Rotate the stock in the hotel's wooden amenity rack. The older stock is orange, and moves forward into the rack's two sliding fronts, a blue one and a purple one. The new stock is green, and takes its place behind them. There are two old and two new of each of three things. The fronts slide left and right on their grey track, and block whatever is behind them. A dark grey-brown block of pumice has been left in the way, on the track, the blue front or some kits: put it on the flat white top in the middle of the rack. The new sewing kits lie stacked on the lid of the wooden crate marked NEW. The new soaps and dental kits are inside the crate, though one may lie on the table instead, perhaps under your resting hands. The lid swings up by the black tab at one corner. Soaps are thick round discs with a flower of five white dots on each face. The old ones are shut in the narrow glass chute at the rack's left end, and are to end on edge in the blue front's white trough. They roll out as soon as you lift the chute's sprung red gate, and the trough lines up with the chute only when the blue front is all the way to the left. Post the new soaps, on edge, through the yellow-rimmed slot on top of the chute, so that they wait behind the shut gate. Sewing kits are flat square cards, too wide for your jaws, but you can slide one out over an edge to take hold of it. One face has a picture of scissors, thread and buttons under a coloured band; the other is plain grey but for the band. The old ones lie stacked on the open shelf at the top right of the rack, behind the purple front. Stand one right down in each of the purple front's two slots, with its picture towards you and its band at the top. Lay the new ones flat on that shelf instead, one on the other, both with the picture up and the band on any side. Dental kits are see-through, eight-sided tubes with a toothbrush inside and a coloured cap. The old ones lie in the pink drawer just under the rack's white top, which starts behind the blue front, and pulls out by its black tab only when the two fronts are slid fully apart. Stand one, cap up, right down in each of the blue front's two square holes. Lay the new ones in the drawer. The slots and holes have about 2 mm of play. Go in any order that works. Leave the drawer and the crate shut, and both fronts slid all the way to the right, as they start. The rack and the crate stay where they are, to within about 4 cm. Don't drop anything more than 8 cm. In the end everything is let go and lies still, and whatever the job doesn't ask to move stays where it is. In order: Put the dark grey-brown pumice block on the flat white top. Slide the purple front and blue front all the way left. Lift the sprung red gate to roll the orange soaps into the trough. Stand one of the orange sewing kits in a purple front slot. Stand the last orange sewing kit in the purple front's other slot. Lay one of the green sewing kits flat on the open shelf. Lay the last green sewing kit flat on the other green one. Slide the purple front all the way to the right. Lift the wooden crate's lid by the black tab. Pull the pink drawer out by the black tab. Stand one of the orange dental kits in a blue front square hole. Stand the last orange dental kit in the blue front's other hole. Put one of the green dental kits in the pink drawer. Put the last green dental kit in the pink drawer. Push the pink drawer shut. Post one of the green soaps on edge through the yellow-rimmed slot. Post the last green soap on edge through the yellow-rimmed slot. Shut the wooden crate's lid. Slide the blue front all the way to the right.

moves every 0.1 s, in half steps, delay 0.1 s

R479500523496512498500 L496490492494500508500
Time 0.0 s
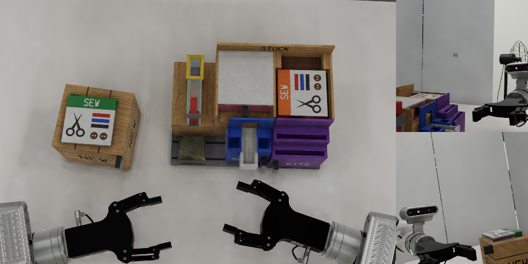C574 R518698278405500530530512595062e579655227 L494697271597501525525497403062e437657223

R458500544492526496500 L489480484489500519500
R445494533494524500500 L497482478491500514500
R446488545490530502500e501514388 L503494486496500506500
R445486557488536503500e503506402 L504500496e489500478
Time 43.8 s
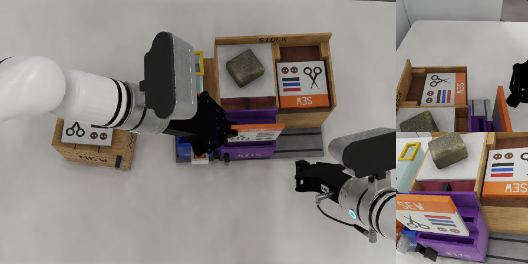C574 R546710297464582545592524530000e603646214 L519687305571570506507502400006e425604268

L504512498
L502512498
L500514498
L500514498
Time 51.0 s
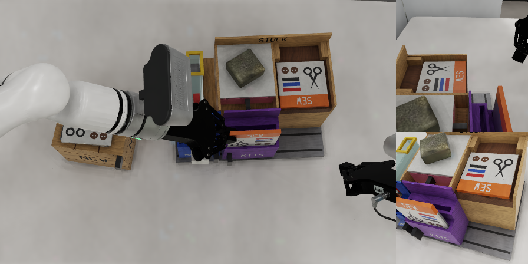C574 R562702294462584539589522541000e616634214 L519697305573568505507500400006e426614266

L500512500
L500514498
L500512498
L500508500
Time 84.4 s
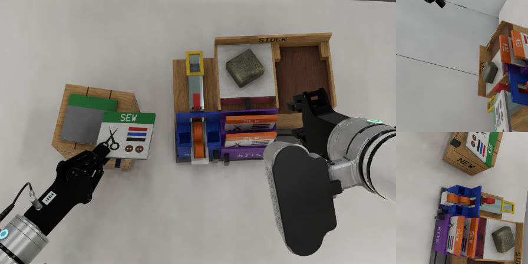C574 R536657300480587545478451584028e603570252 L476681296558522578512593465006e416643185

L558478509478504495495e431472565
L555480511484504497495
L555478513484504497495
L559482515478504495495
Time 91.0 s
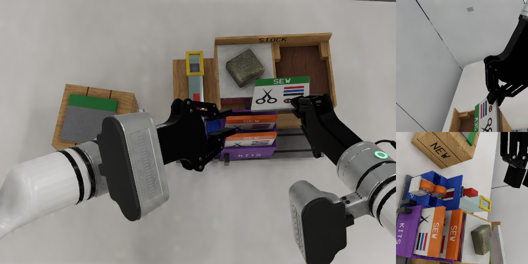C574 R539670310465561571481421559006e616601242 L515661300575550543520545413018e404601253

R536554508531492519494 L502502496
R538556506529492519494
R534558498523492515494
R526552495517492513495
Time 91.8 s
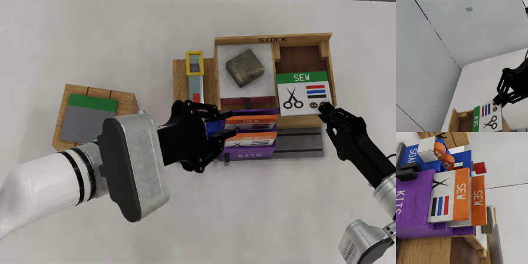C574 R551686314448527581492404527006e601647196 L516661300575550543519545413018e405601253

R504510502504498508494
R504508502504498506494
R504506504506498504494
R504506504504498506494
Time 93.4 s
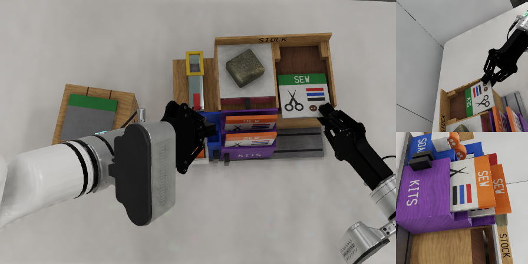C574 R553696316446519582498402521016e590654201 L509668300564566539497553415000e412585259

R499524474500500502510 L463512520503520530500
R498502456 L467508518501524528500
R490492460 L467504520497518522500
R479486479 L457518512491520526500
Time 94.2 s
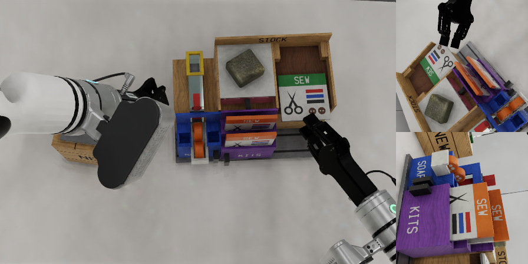C574 R545693311446518582499402521028e588654196 L492676306539590520444540427000e420577262

R500502544 L456528500493522528500
R498498546 L462520506495524526500
R499500526 L462520506495524526500e529524521
R500498508 L460522504495524528500e531528521
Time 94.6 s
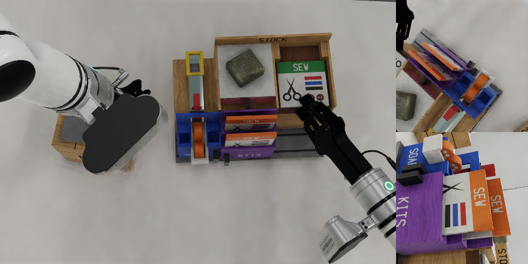C574 R545693319446518582499402521028e589655201 L483680307524596512428527436000e424581266

R505502478 L458524504493526528500
R506502456 L458522506493526526500
R506508466 L460520506495526524500
R505506488 L458520506495528526500
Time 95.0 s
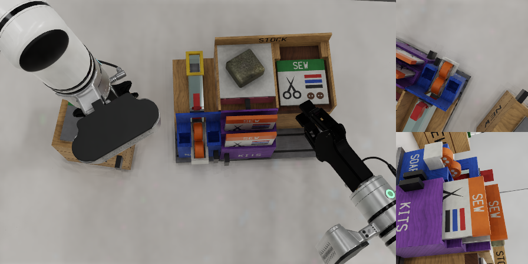C574 R545693315446518582499402520028e589655199 L474685308507600506413509451000e431585270

L458518508495528524500
L460518506495528522500e525530511
L456518506495528522500e520534509
Re514494501 L454520504493530522500
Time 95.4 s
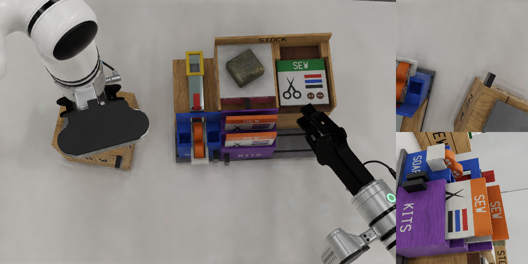C574 R545693314446518582499402521028e589654198 L466688310490599503404492472000e437589272

Re514494501 L454518504493530522500
L456516506493530520500
L460516508495528518500
L466514506495522516500e508528502
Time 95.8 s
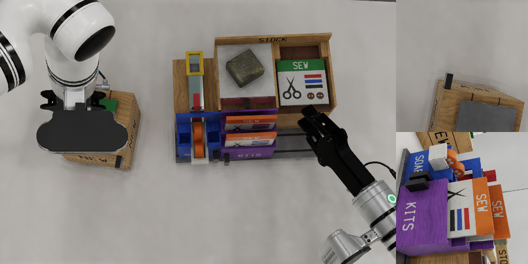C574 R546694314446518582498402521028e590654198 L455692312474597503403474497000e442594273

L474510503497518512500e504528502
L476514499496510508500
L482514499496506506500
L486514501498504504500
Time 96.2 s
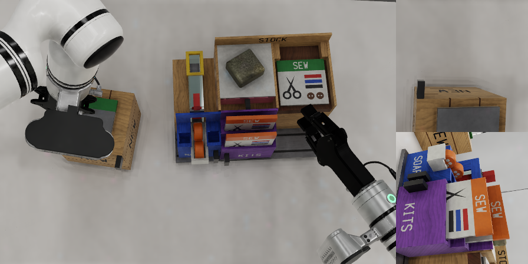C574 R546693314446518582499402521028e590654198 L451694313469595504405469507000e443597273

L488512501498504502500
L488510501500504502500
L488510501500502504500
L490512500498504504500e496520498
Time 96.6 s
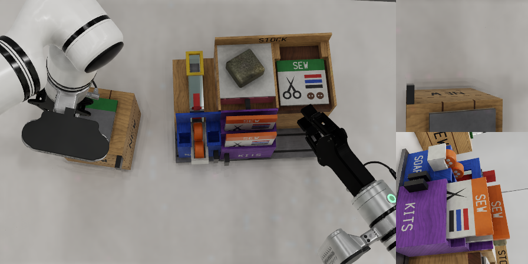C574 R546693314446518582499402521028e591654198 L449696313466594504407466511000e443599273

Re510496502 L492508500e496520498
Re510496502 L492506494
L496502498
hold
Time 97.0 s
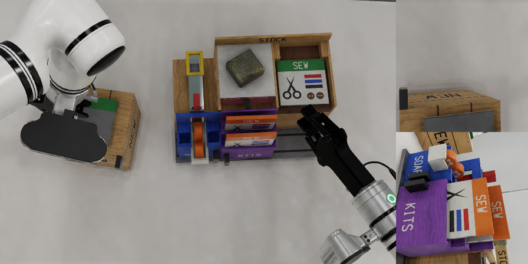C574 R546693314446518582499402521028e592653198 L448697313465594504407465513000e443601273

hold
hold
hold
hold
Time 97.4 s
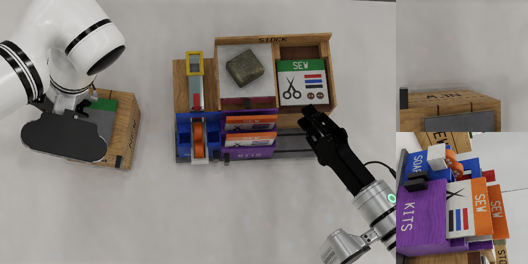C574 R546693314446518582499402521028e591653198 L448697313466594504407465513000e443601273

hold
hold
R499474484510510496500 L498510500
R499450468520520491500 L498522500
R499468472512516497500 L500518500
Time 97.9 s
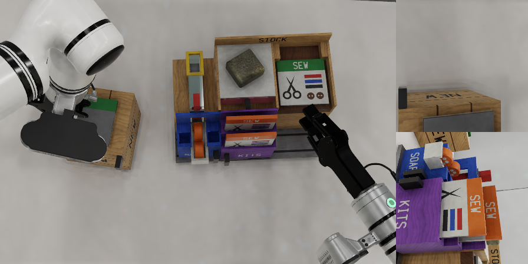C574 R545689312450515585496401515028e589653193 L448698313466594504407465512000e443602273

R503470474514518497500 L504508498
R503450468522522493500 L506502500
R499462476514516499500 L504500500
R495466478512514497500 L520498499
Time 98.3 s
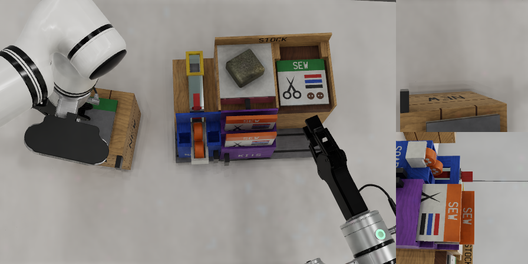C574 R545681306461506592493400503028e574653181 L449700313466594504407465512000e444603273

R487454473518516491500e440484459 L536498498
R463452476514510493500e456484466 L548500496
R453466484506504494500 L548500494
R440480497498494492500 L544500494
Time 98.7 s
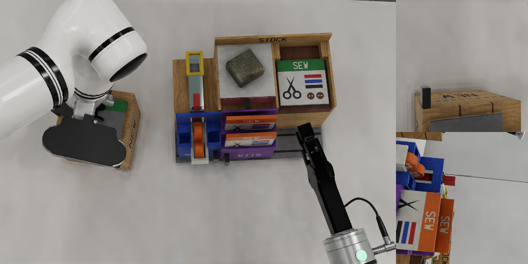C574 R538671301468499595486401494028e566651174 L456700312465594504407465512000e449604273

R434490503494488492500 L538500494
R438494505494486492500 L534500494
R436500505492484492500e551510524 L520488497
R430502507490484490500 L508476498
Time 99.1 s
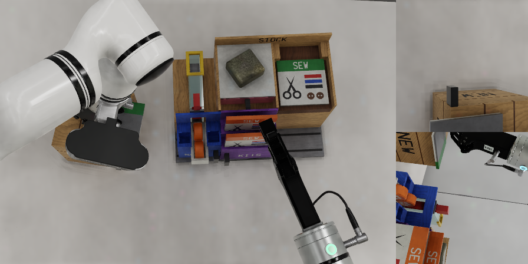C574 R526670302460504592482402497028e568651175 L461700311465594504407465512000e453604273

R428504507490482492500 L500470502
R432512507492480492500 L482474499502500494500e450488500
R434524507492480490500 L464478494504498490500e416486496
R440524505494482492500 L446484495504496492500
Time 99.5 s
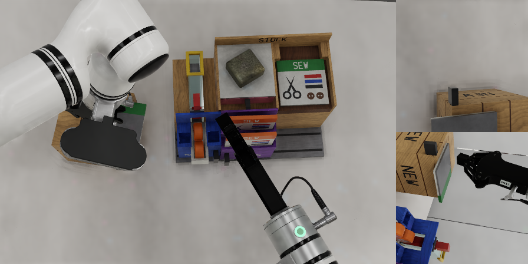C574 R512672303449513585477403501028e580654186 L460695310469595504406468513000e449601274

R446532504494482494500 L470488501504498496500
R446542504492482494500 L490496502
R450542504494482494500
R454544502494482496500
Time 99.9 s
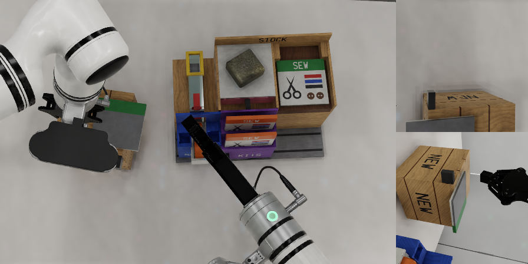C574 R501679304440520577472404503028e586656200 L455694310471596506405470511000e440600273

R458554502494482498500
R460552504496484498500
R472530503496490500500
R474520501496490502500
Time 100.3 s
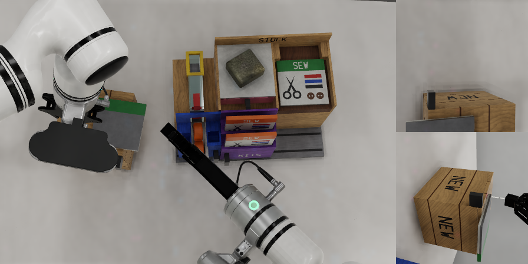C574 R493690304432525569469405504028e586656209 L455694310471596506405471511000e440600273

R476526503498490500500
R480526505498492498500
R478516501498494500500
R484514501498496502500
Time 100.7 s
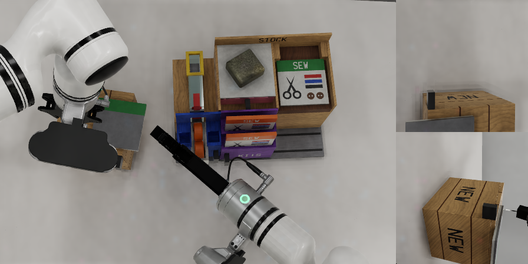C574 R489696305428527564468405504028e584657214 L455694310471596506405470511000e440600273

R488510501498496502500
R490508500
R490506500498496500500
R490508502
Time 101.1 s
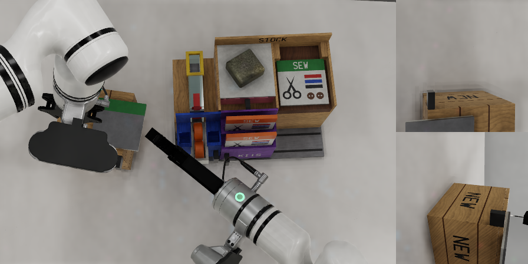C574 R487699305426528562468405504028e582657216 L455694310471595506405470511000e440600273

R492508500
R494508502500498500500
R492502500
hold
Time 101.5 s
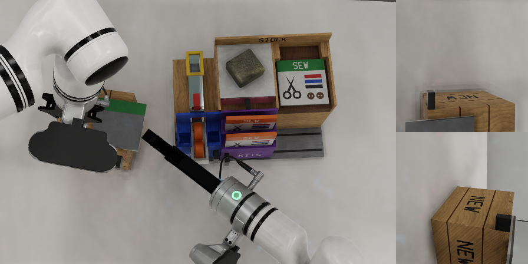C574 R486700305426528560468405504028e581657217 L455694310471595506405470511000e440600273

R496496500
hold
hold
R483500513 L500498500498504498500
R467498526 L500498498498506496500
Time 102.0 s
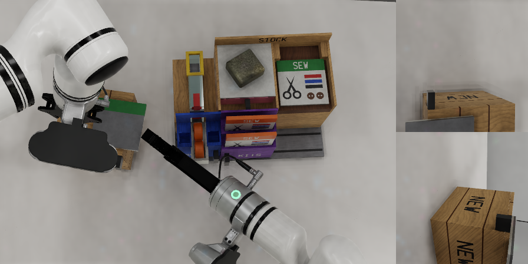C574 R485700305425528560468405504028e580657218 L455694310471596506405470512000e439600273

R459496526
R465496522
R476486511500498500482
R486472505500498500482
